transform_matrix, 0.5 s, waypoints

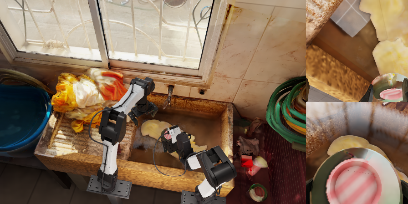R 293 -30 231, 72 50 -49, 57 -82 0, 90. L 329 113 309, -13 -9 -99, 69 -73 -2, 98. Camera -338 -43 1414, 58 10 -81, 16 -99 0
right matrix: 0.397 0.574 0.716 0.293 0.281 -0.819 0.501 -0.030 0.874 0.002 -0.487 0.231; gripper: 0.090
left matrix: 0.713 0.688 -0.133 0.329 0.682 -0.725 -0.092 0.113 -0.159 -0.025 -0.987 0.309; gripper: 0.098

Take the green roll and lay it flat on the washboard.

right matrix: 0.306 0.696 0.650 0.291 0.301 -0.718 0.627 0.075 0.903 0.004 -0.429 0.241; gripper: 0.066
left matrix: 0.710 0.692 -0.131 0.327 0.684 -0.722 -0.101 0.110 -0.164 -0.017 -0.986 0.310
